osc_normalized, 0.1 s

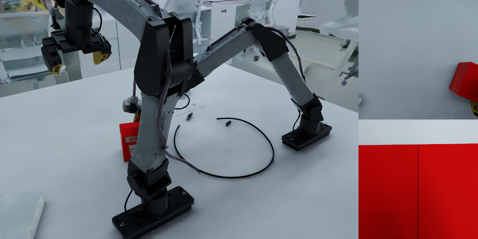R 264 201 69, 23 61 -76, 93 -36 0, 81. L 273 354 326, 48 -1 -87, 2 -100 2, 94. Camera -492 598 589, 71 -52 -48, -59 -81 0

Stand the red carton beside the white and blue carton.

[0.058, -0.038, 0.039, 0.016, -0.011, -0.039, -0.62, 0.000, 0.000, 0.000, 0.000, 0.000, 0.000, -1.00]
